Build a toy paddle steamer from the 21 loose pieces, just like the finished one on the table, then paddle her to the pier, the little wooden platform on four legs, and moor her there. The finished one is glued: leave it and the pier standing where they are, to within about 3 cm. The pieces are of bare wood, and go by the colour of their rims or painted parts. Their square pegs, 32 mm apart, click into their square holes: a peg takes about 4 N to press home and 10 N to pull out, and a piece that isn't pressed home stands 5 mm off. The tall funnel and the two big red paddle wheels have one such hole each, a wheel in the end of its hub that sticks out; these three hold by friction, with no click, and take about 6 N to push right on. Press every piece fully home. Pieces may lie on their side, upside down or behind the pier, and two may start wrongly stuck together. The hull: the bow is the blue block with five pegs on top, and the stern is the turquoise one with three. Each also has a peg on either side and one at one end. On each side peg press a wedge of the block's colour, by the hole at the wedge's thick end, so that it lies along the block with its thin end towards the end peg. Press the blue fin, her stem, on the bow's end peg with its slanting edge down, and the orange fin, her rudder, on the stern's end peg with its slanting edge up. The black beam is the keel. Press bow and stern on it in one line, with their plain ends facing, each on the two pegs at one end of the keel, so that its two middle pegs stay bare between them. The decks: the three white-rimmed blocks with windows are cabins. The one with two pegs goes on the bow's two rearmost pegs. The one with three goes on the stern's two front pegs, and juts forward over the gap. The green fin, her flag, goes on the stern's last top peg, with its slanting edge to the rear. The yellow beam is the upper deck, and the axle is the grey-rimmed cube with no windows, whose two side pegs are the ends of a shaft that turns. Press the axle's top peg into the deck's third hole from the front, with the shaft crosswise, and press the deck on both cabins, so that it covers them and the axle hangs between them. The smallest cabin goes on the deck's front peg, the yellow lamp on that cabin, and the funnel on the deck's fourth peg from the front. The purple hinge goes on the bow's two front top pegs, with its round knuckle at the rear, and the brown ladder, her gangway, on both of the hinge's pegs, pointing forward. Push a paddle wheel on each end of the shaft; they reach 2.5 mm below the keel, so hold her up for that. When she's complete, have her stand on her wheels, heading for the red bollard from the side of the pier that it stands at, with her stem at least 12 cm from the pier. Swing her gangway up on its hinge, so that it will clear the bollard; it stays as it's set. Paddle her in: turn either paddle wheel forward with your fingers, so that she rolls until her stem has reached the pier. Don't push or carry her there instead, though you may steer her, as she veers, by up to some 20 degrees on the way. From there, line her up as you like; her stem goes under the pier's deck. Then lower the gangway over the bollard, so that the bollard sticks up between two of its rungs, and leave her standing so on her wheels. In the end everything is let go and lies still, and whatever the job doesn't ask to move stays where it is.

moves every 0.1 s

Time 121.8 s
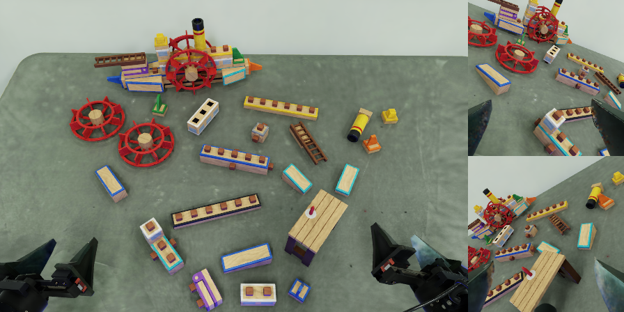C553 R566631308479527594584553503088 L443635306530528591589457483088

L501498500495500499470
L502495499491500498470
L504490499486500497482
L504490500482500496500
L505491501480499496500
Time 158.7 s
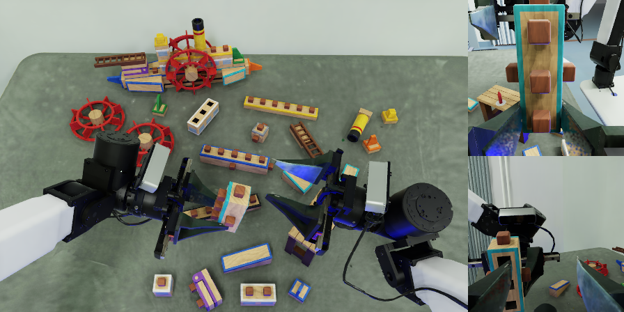C553 R519612321406487531531505595056 L504628312597518483482500402031

R518497535494512497500 L504500507502500502490
R518498535494513497500 L509502513504500504490
R519498535494513497500 L515507520508500508490
R521497534494513497500 L518511524511501511490
R523497533493512496500 L517514523512503513490
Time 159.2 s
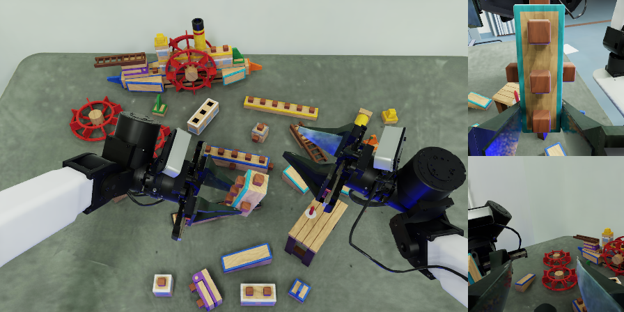C553 R528610337413495550549512587056 L510629320594529483480508402031

R523498532493512496500 L516516519512504514490
R525499531493513496500 L513517514512506515490
R526499530493513495500 L512517512512508515490
R528499529493513495500 L509518508511510515490
R529501528492513495500 L507520504510511515490
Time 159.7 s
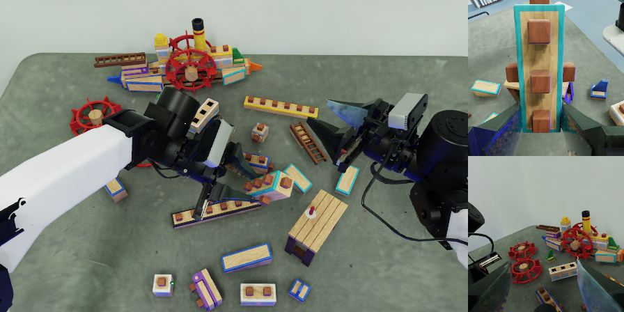C553 R538609350423506564564516575056 L516635327585549481468520407031

R530504526491513494500 L504519500510513515490
R530505525491513494500 L502518498509514514490
R527511525491511494500 L500517495508515513490
R523517526490510493500 L498517494507515513490
R515522527490507493500 L497515492506515511490
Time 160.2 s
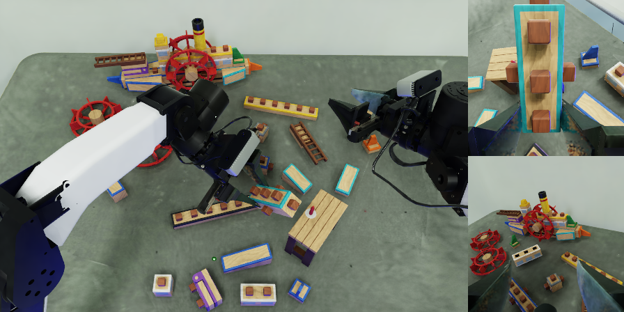C553 R551614363439525575579520558056 L518642327567569473443525421031

R510524527491505493500 L496513492505514510490
R511523528491505493500 L495510492503512508490
R513520529491506492500 L495509492502510507490
R517517528490506491500 L496506494500506505490
R520519527488506491500 L497505495499503503490
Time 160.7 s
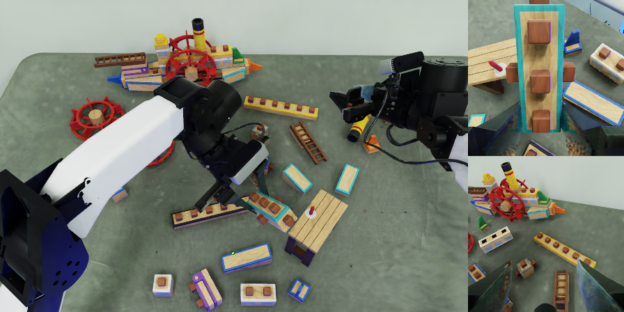C553 R556623375448542574585519548056 L517644325557576469431524432031

R524521524487507490500 L498504497
R526523521486507489500 L499503497
R529523516484506488500 L498503497
R531523513483505487500 L499503497
R532524506482504487500 L499503498
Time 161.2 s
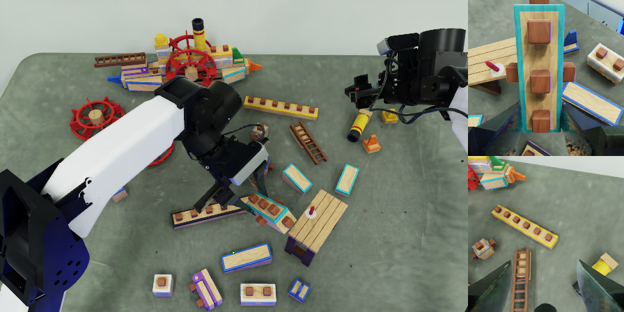C553 R570633385466569564593513535056 L517645325556576468430522432031

R532525501482504487500 L500502499
R532524495482503488500
R530524492482502488500
R527522489483501490500
R523520487484500491500
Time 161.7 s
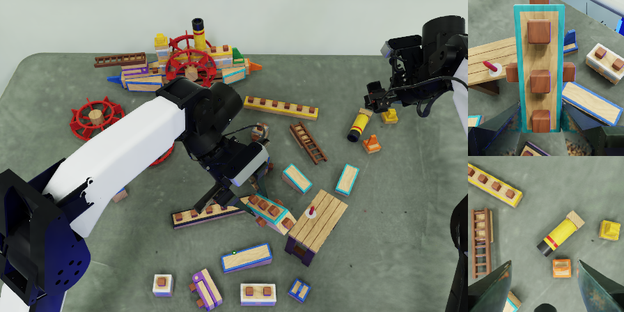C553 R582641384481587546595505529056 L517645325556576467430522432031

R520517486486499493500
R517515486488499493500
R514513488490499495500
R512512490492500496500
R508509494495500498500
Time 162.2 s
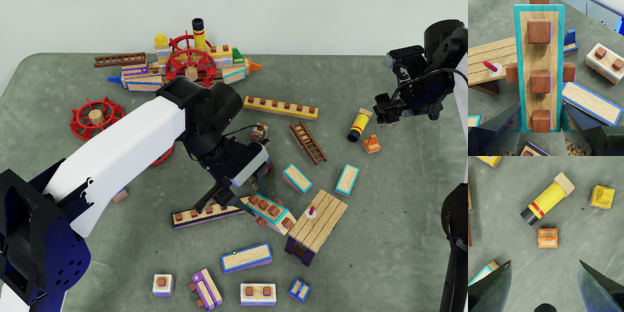C553 R589647378490595529595501530056 L517645325556576467430522432031

R507509496496500498500
R506509497496500498500
R505509498496500498500
R503509500
R501509501
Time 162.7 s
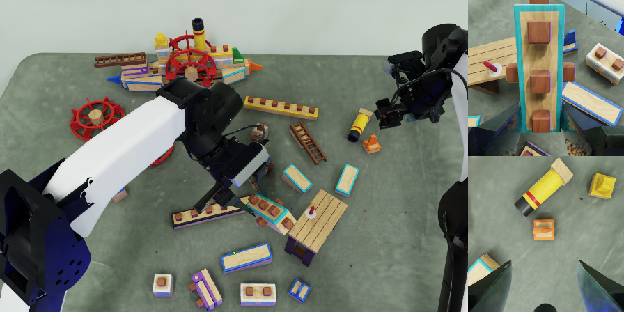C553 R591649377492597525595500530056 L517645325556576467430522432031

R501508502
R500508503
R500508504
R500507502
R500504502
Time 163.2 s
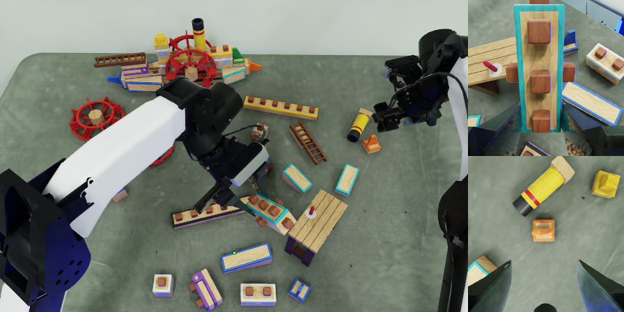C553 R591653377492597524595500530056 L517645325556576467430522432031

R500502502
R500501502
R500501502
hold
hold
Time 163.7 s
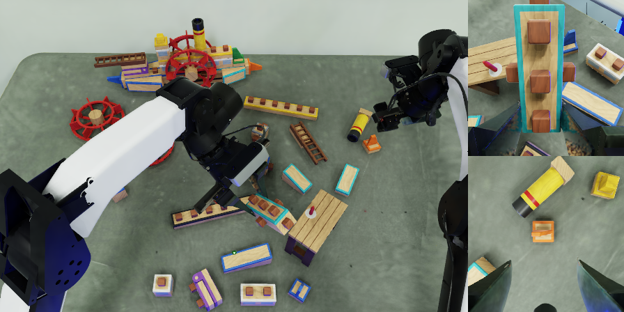C553 R591653377493597524595500531056 L517645325556576467430522432031

hold
hold
R499508501
R499515503
R499518504
R499518505
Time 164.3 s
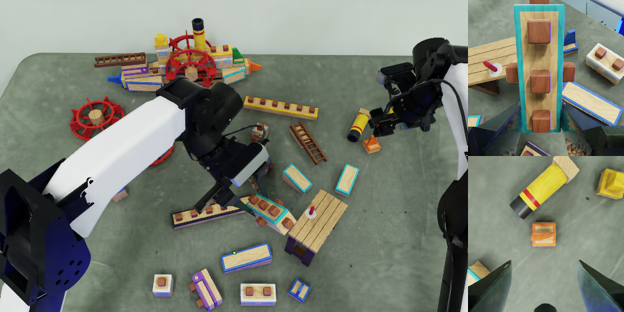C553 R590659378492597523595500531056 L517645325556576467430522432031

R499518505
R499517505
R499519506
R499521506
R499520506
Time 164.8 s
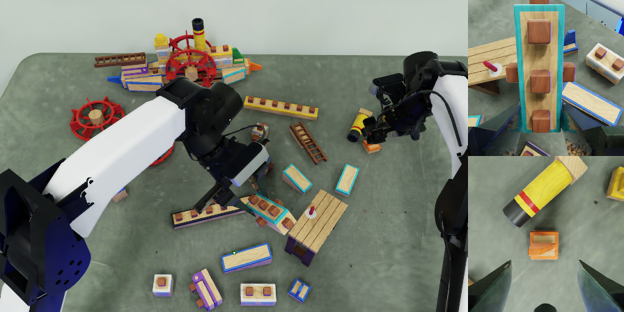C553 R590667380492597524595500531056 L517645325556576467430522432031

R499518505
R499511504
R500510503
R500510503
R500510502
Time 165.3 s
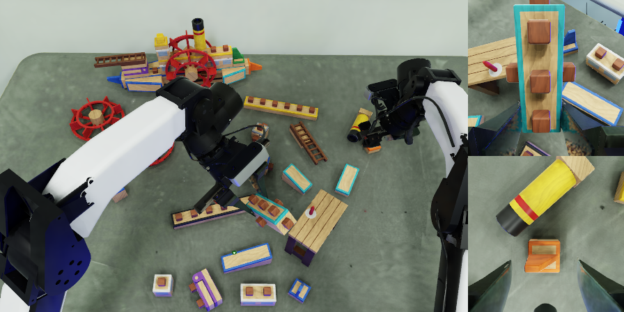C553 R589672382492597525595500531056 L517645325556576467430522432031

R500510502
R500509502
R500508502
R500508501
R499509502
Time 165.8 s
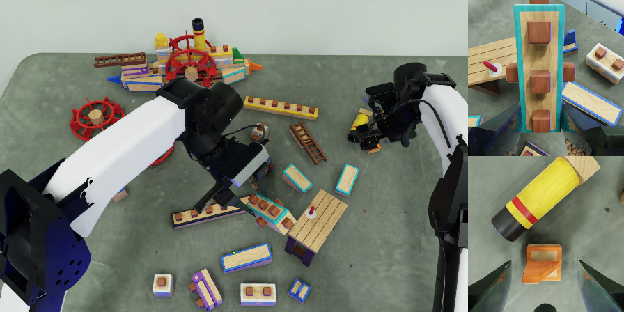C553 R589675382492597525595500531056 L517645325556576467430522432031

R500507501
R500504500
R501502500
hold
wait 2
R500501500499500500460
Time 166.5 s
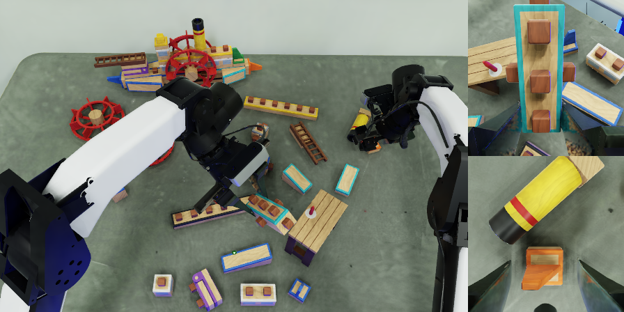C553 R589677383492597524595500531049 L517645325556576467430522432031

R500501500499500500460
R500500500500500500460
R500499500500500500470
R500499500500500500469
R500499500500500500469
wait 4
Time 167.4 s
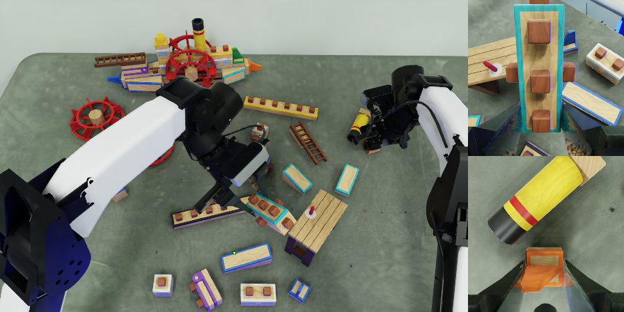C553 R589677382492597524595500531031 L517645325556576467430522432031

hold
hold
R500487501
R500474502
R492462499502495500490
R483459493502489499490
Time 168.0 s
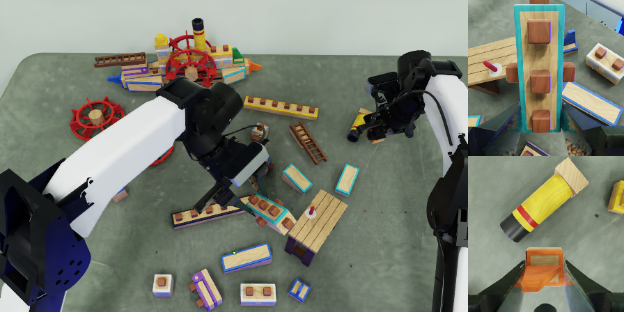C553 R588667383492596525594499533031 L517645325556576467430522432031

R473459489504484499490
R468459490506481499490
R469465488506480498490
R471472486506480498490
R473474484506481498490
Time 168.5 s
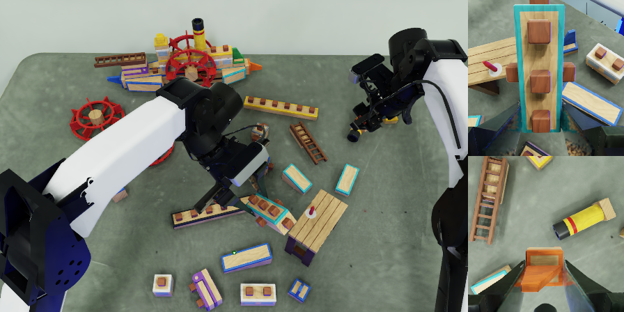C553 R575649377488594531581492558031 L517645325556576467430522432031

R474473486507481498490
R474474485507481498490
R474476484507481498490
R475478482508482498490
R475478481508481498490
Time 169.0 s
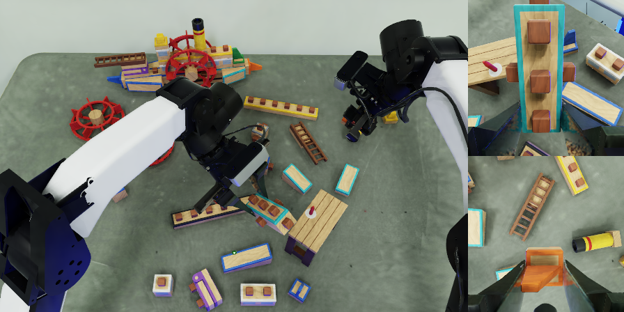C553 R563638369483592536562482576031 L517645325556576467430522432031

R475478480508481498490
R475479479509481498490
R476481477509481498490
R477481476509480498490
R478482474509480498490
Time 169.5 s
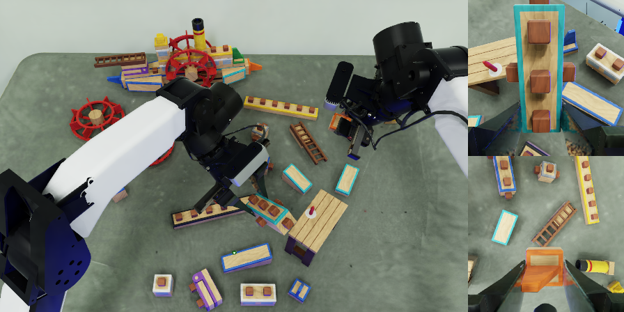C553 R553629358476588541536469588031 L517645325556576467430522432031

R478484473510480498490
R478485472510480498490
R479486471510479498490
R480487470511479497490
R481489469511479497490
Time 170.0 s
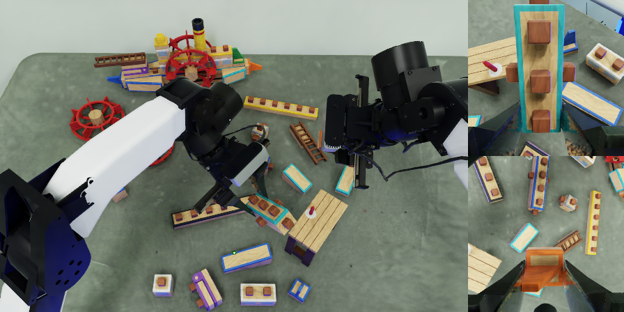C553 R545623345468584545510456589031 L517645325556576467430522432031

R482490468511480498490
R484492468511480498490
R485494468512480498490
R485495468513480497490
R486497468513480497490
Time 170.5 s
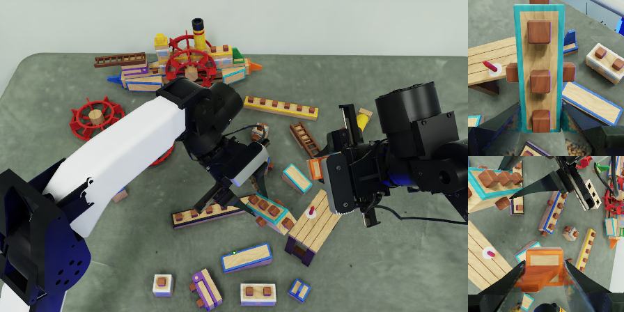C553 R538620328458577547478440577031 L517645325556576467430522432031

R487498468513480498490
R489501469512480498490
R489502469513481498490
R490503472512482498490
R491503474512483498490
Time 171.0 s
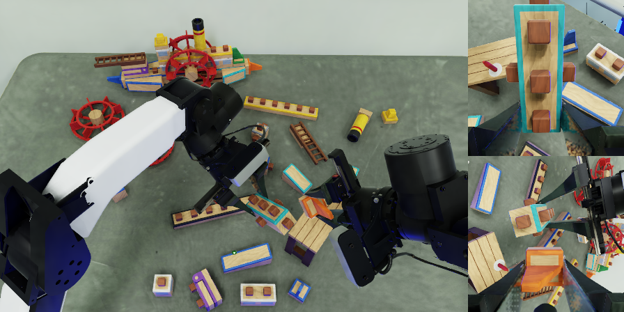C553 R534622315449571547457431558031 L517645325556576467430522432031

R492504478511485499490
R493505480510486499490
R493505484509488499490
R493505486508489500490
R495503491506493501490
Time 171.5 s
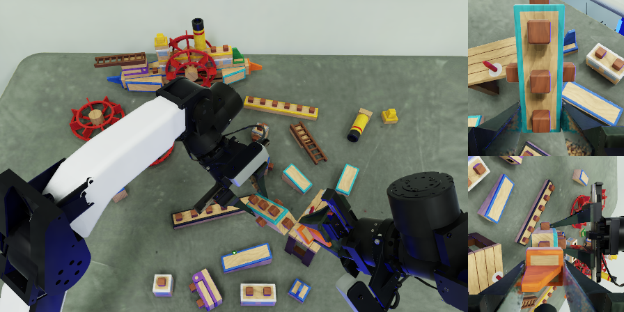C553 R531625306442567546444426537031 L517645325556576467430522432031

R495503497504495501490
R494504500503496501490
R494503500502497501490
R495502501
R495502503
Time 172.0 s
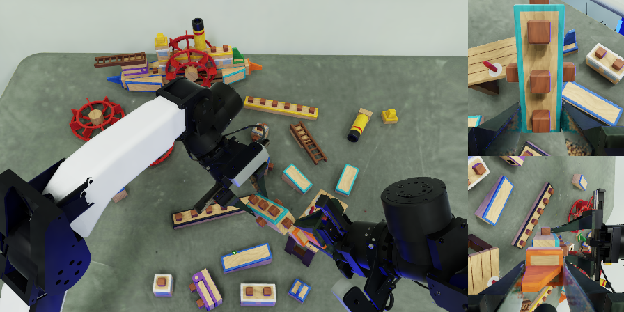C553 R530627306440566546443425533031 L517645325556576467430522432031

R496503502
R496503502
R495503503
R496501502
R498499500
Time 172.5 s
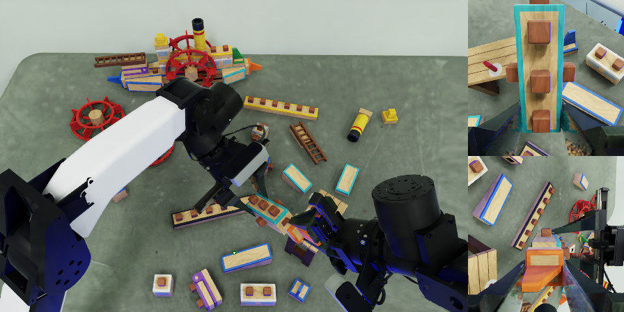C553 R528629308440566546443425533031 L517645325556576467430522432031

R499499498
R499499498
R499499498
R498499499
R498499499
hold
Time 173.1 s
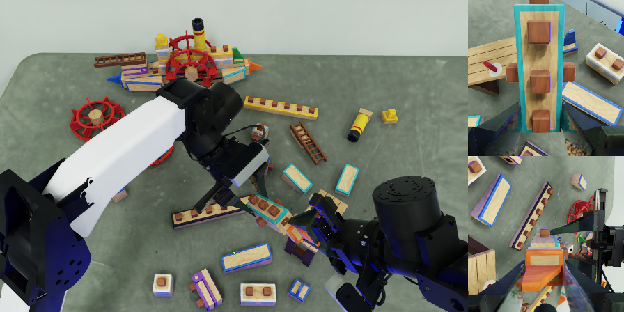C553 R528629308439565546443424532031 L517645325556576467430522432031

hold
hold
hold
R499501502
R497503504
R497503504500501499490
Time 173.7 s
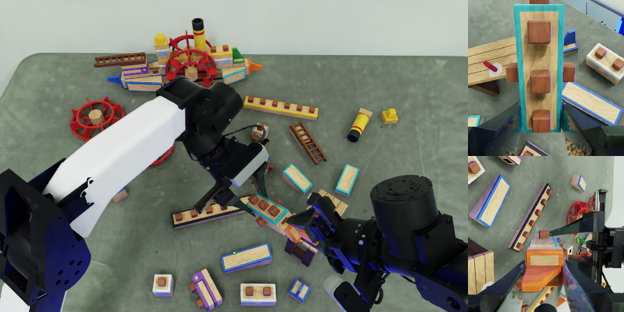C553 R527629308439565546443424532031 L517645325556576467430522432031

R497503504
R499503505
R499503506
R499503505
R500502505
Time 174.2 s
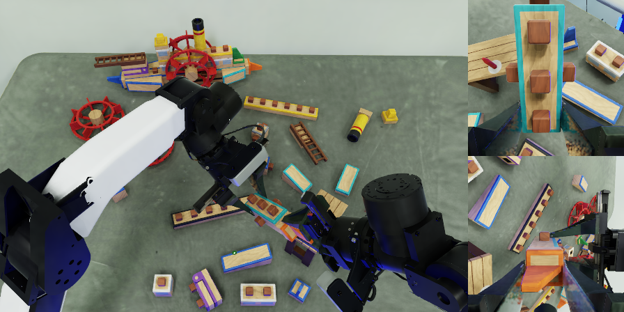C553 R526631310439565545443424532031 L516645325555577468430522432031

R500501504 L502498498
R500500503 L502498498
R501500503 L502498498
R501500503 L502498498
R501500503 L502498498
R501500503 L502498498
R501500502 L502498497
R501500502 L502498497
L502498498
L502498497
L502498497
L502498497
R502497499 L501498497
R504495496 L501499497
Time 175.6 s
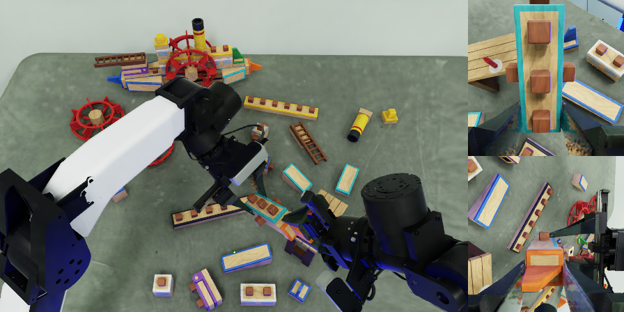C553 R526630310439565546443424532031 L517645325556576467430522432031

R505495496 L501499498
R505497497
R503498499 L498501502
R501498499 L494503506503499503490
R501499499 L494503506503499503490
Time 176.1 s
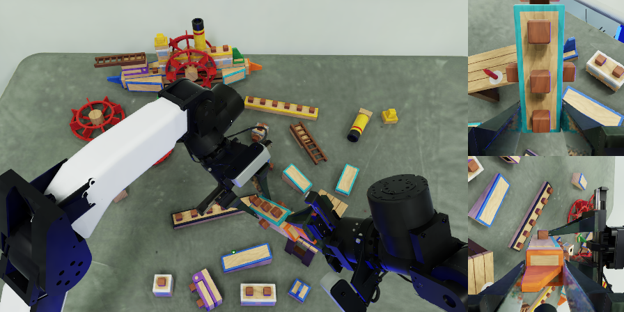C553 R527630309440565546443424533031 L518644323557574465430522432031

R500500500 L494503506503499503490
R500501501 L495504505502499503490
R499502502 L496504505502499502490
R499502503 L497503503
R499503503 L498502502
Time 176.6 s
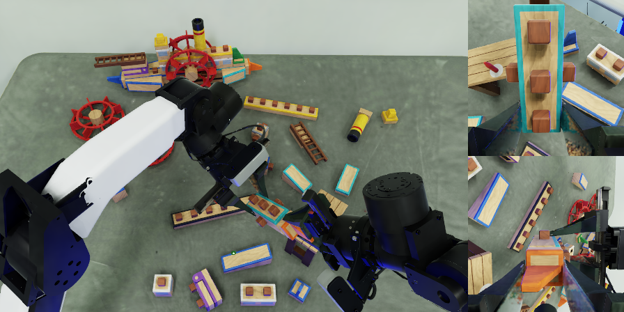C553 R526630310440565546443424533031 L517645325556576467430523432031

R499502501
R500500500
hold
hold
R500503502501500499490 L502497496499501499490
R499507505502500498490 L504494494499501498490
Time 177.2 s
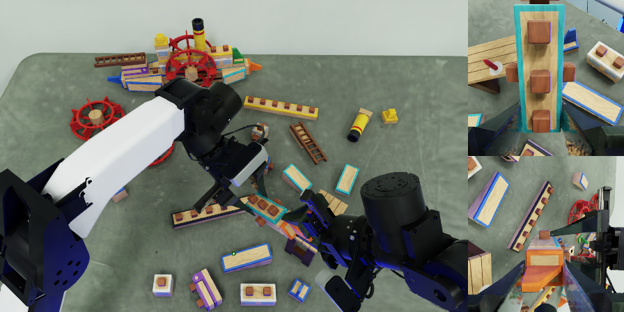C553 R526631311440565546443424532031 L516645325555577468430522432031

R500507505501501499490 L505492492498502497490
R501505505500501501490 L508489490496502495490
R502503504499501500490 L510487488495502494490
R503503504499501497490 L510487486495502494490
R503503502500502497490 L510488487495502494490
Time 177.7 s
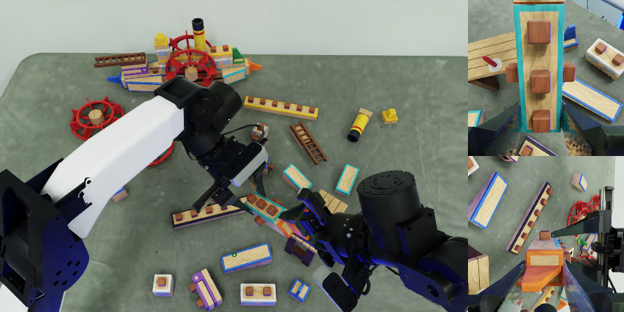C553 R525632312439565545443424532031 L516645325555578469430522432031

R504503502501502498490 L510488487495503494490
R504504502501502498490 L510488488496503494490
R504505502500502498490 L510489488496503494490
R504505502500502497490 L510490488496503494490
R504504502500502497490 L510490488496503494490
R503503501 L508493491496502495490
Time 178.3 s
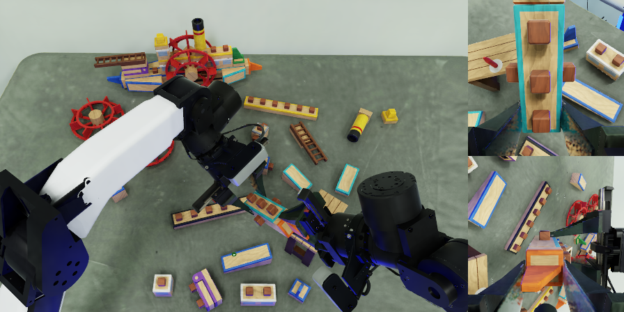C553 R525632312439564546443424531031 L516645325555578469430522432031

R503501500500501498490 L505496494497501497490
R503500499 L504498495497501497490
R503499499 L503500497498501498490
R503499498500500500490 L502502499498500499490
R502498498 L500504501499500500490
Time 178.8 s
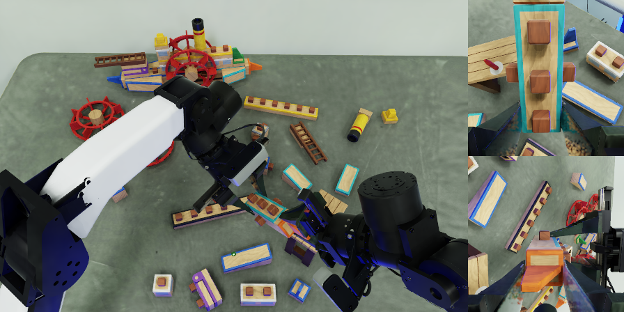C553 R525631312439564546443424531031 L516645325555577468430523432031

R501499498 L499504502
R501501500 L499503501
R500502501 L500502500
R500501500 L500502500
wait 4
R500500500500500500516
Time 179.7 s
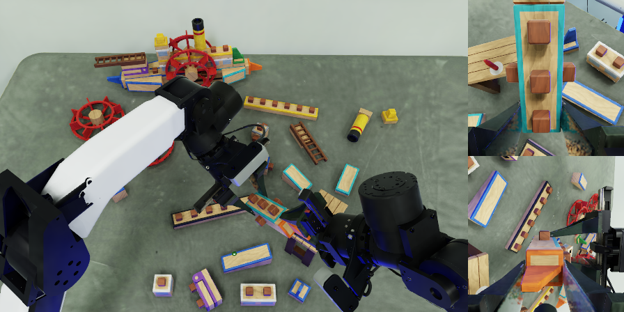C553 R526632312439564546443424531031 L517645325555577468430523432031

R500500500500500500516
R500500500500500500513
R495498494499497502500 L497503509
R494498494499497502500 L496503510
R496499495499497502500 L497503507
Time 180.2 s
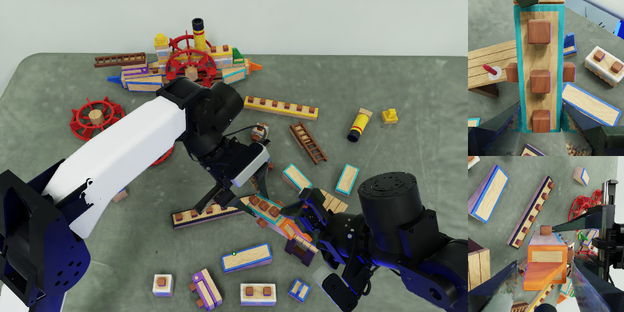C553 R526632312441565548443424531045 L517644324556576467430522432031

R498499497 L498502504
R505493495 L499502502
R512487493
R517480492497503500500
R519478493494505501500
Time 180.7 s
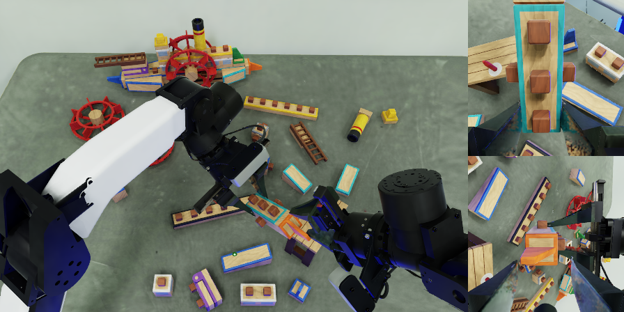C553 R530626310440565547444424534045 L517645325555577468430522432031

R516485500488510502500 L493499505498496498490
R510492507484513503500 L487498510497491497490
R506497513483516503512 L479494515495486495490
R505498515484517503512 L476489518495483493490
R506499518484518503506 L473490517494482492490
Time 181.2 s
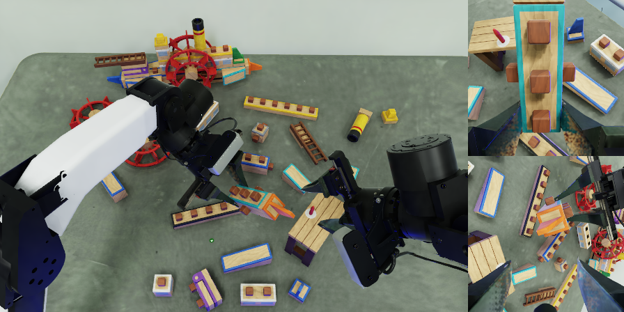C553 R534622314446572544456431557056 L509645330562574473442520421031

R506500519484518503500 L472491516493481492490
R505502519485518503500 L471491513494481492490
R505503519485518503500 L471490511494482491490
R505504520486519503500 L471490509494482491490
R504506521486519502500 L470492508494482490490
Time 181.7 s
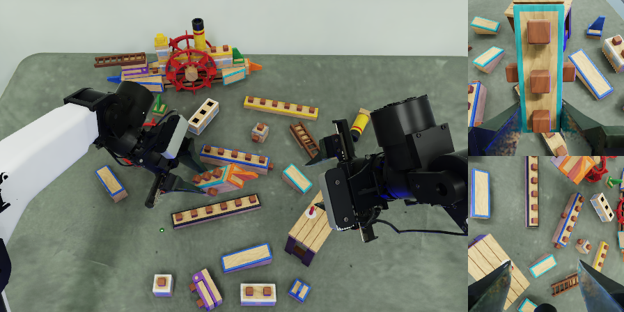C553 R536623324454579540478446581057 L493644336575565487471514405031

R504507521486519502500 L471492505495484491490
R505508521486519502500 L473492504496485491490
R505510521486520502500 L477492501496487491490
R505511521487520501500 L479493500497488492490
R505512521487520501500 L482493499497490493490
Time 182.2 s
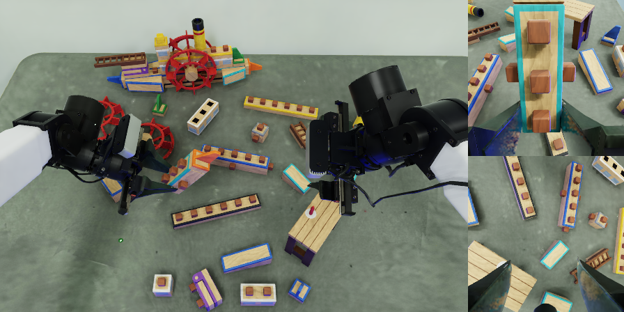C553 R537628334462586535505465593057 L479644338583556501497507400031

R506513521487520501500 L484493498498491493490
R506515521488520501500 L486494497499492493490
R506516520488520500500 L487494498499493494490
R507517520488521500500 L489494498499494495490
R508519520488521500500 L491494497500495495490
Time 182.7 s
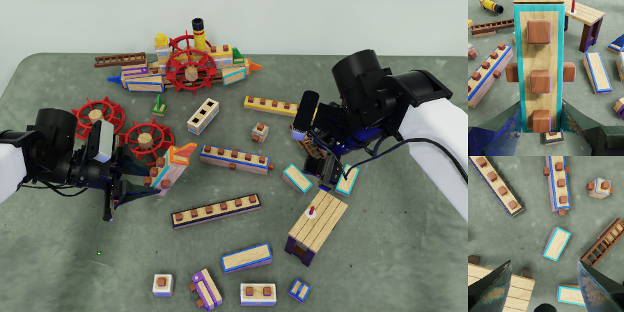C553 R539635346471592527538485591057 L471644336586550511512501401031

R508520519489520499500 L492495497500496495490
R507521518490519499500 L493495498500496495490
R507519515491518499500 L494494498500497496490
R507518513492516499500 L495494498501497496490
R506516511493513499500 L498494498502499497490
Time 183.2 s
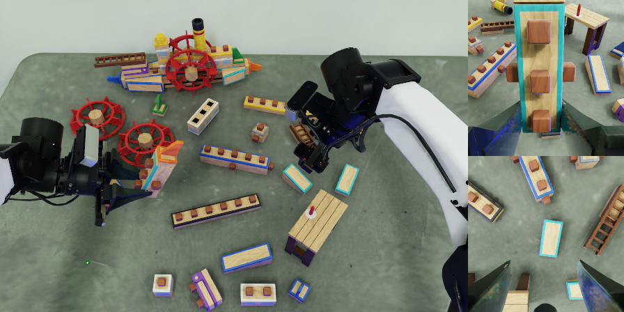C553 R541644353477595521559496580057 L468644336587547515518498402031

R505515509494511498500 L500494499
R504510505497507498500 L501494499
R504509504498505499500 L501494499
R503509505498505499500 L501494500
R503510505498504499500 L501495499
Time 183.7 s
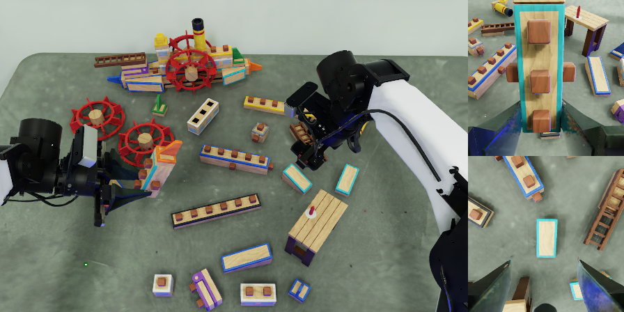C553 R542648355480596518568500573057 L467643335587546516519498402031

R501509504 L501496500
R501507504 L501498500
R501508503
R500510502
R500510502
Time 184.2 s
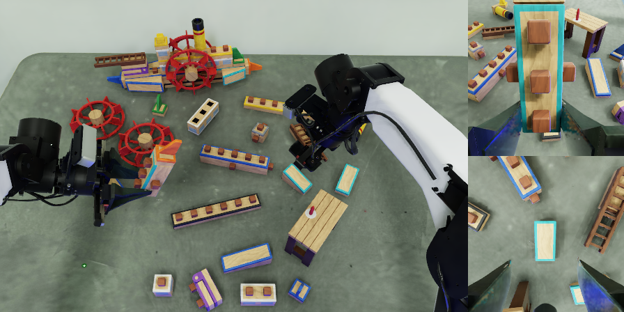C553 R542651356480596518569501572057 L468642335588545516518500402031

R500508502
R501506501
R501504501
R501504500
R501503500
R501503501
